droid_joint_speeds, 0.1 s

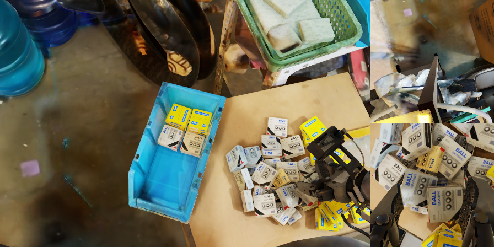R joints 41 -67 -111 -122 35 -16 -43, 328 -283 115, 46 43 -77, 39 -88 -26, 58. L joints 117 15 -147 -106 -14 11 -72, 461 341 474, 54 -14 -83, -29 -96 -3, 121. Camera 186 27 1016, 34 -9 -94, -26 -96 0

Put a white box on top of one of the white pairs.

[-0.03, 0.08, -0.13, 0.04, -0.16, -0.03, -0.10, 0.51, 0.00, 0.00, 0.00, 0.00, 0.00, 0.00, 0.00, 0.00]
